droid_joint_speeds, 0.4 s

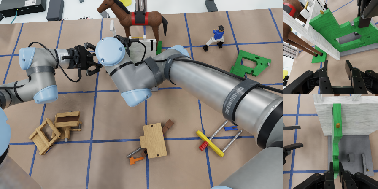R joints 122 -59 91 -140 -101 30, 580 80 119, 35 1 -94, 1 -100 0, 13. L joints -78 -118 -113 -20 39 106, 653 173 113, 36 -71 -60, -86 -1 -51, 39. Camera 175 -20 791, 40 4 -91, -2 -100 -5

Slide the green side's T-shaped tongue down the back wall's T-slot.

[0.00, 0.00, -0.01, 0.03, -0.01, 0.00, 0.50, 0.00, 0.00, 0.00, 0.00, 0.00, 0.00, 0.55]
